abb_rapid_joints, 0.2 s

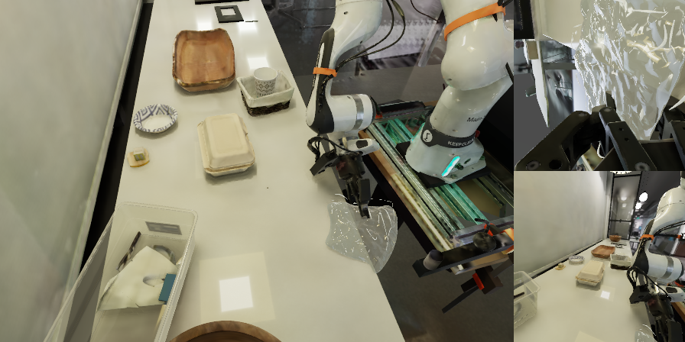R joints -72 47 37 -156 52 146 93, 257 107 10, 9 91 -41, -3 -41 -91, 35. Camera 651 474 716, -17 -64 -75, -97 25 0
MoveAbsJ [-72.0,47.2,37.5,-155.7,51.6,145.6,93.1], vmax, fine, tool0;
g_MoveTo 34.8;

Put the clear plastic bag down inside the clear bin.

MoveAbsJ [-71.3,48.2,38.2,-156.0,53.9,148.3,92.4], vmax, fine, tool0;
g_MoveTo 0.0;
